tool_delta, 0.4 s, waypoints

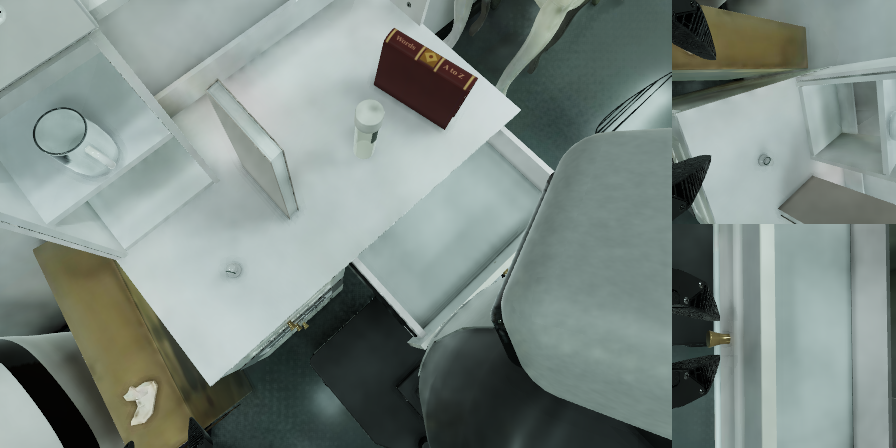R 436 940 126, -43 76 48, 75 1 66, 35. L -274 657 -155, -28 60 75, 93 -1 36, 92. Camera 865, 0 97 26, 100 0 0

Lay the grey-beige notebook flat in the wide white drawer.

R561487429500510497501
